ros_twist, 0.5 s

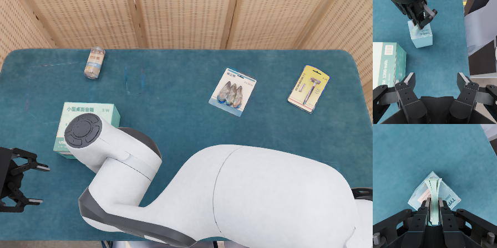R 369 195 111, -4 0 -100, -86 51 4, 11. L 306 364 217, 2 -42 -91, -100 -6 0, 67. Camera 243 8 859, 37 2 -93, 8 -100 1

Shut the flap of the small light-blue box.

right_twist: {linear: {x: -0.001, y: 0.001, z: -0.006}, angular: {x: 0.00, y: 0.00, z: 0.00}}
right_gripper: {position: 0.000}
left_twist: {linear: {x: 0.000, y: 0.000, z: 0.000}, angular: {x: 0.00, y: 0.00, z: 0.00}}
left_gripper: {position: 0.068}
